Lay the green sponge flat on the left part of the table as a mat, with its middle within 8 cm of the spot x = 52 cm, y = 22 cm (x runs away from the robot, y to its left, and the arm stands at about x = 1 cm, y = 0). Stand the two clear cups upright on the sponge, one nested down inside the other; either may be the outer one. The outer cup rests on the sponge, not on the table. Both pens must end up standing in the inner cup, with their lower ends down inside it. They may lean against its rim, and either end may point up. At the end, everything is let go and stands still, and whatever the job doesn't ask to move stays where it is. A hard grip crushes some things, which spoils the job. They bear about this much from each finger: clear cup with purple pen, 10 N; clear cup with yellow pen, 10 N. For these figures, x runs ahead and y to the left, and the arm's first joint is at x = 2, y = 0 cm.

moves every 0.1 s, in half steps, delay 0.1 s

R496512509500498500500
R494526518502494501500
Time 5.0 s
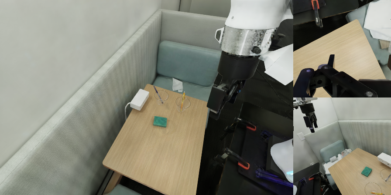C550 R554581311511597477424493435088e655480291

R484554541503488502500
R477580560505482504500
R469612584506478505500
R462632599506474505500
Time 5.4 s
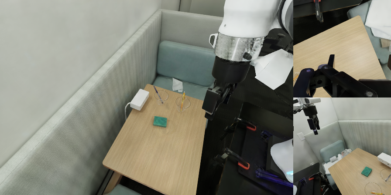C550 R552588315510597479428493431088e651479293

R458646609506470505500
R457650610506468505500
R454652611506468505500
R451650611506466505500
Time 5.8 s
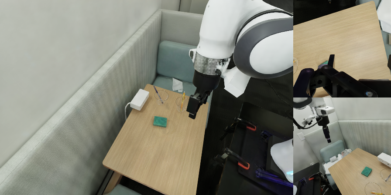C550 R547608329509598485438493422088e636480302

R448648611505466506500
R444646613507466508500
R443648615507468508500
R442650617508468506500
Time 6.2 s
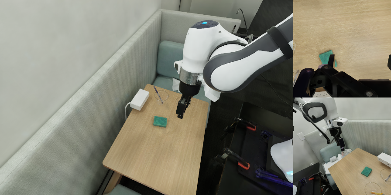C550 R542628344507599490451494413088e618485315

R443654615506468505500
R442658614506470505500
R445662606507470508500
R447666600507470508500
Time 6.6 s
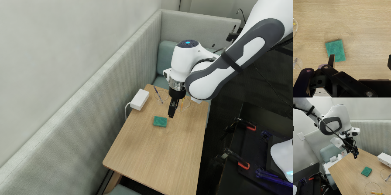C550 R536649359505600494464496407088e603497328

R457658580508468509500
R463646562510468507500
R470614543508474506500
R475584529506480505500
